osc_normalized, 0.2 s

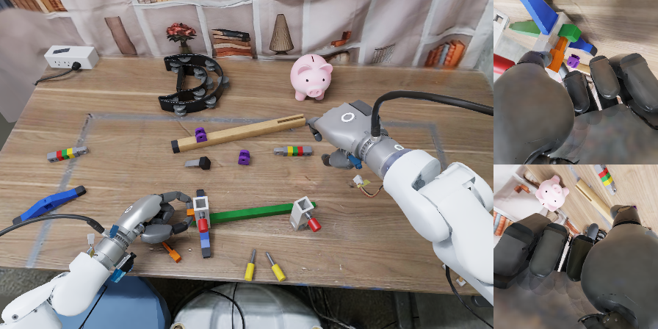R 501 -142 238, 35 -3 -94, -91 -26 -33, 27, tips -37 -146 233, -36 -182 233, -9 -140 134, 11 -142 126, 27 -153 114. L 426 137 66, 16 -83 -54, 98 18 0, 13, tips -36 157 224, -37 178 225, -13 148 138, 9 151 137, 24 157 119. Camera 111 -3 786, 53 2 -85, 3 -100 0

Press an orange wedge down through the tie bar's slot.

[0.000, 0.000, 0.000, 0.000, 0.000, 0.000, 0.38, 0.000, 0.000, 0.000, 0.000, 0.000, 0.000, 0.000, 0.000, 0.000, 0.000, 0.000, 0.000, 0.000, 0.000, 0.000, 0.002, -0.001, -0.037, 0.000, 0.000, 0.000, 1.00, 0.000, 0.000, 0.000, 0.000, 0.000, 0.000, 0.000, 0.000, 0.000, 0.000, 0.000, 0.000, 0.000, 0.000, 0.000]
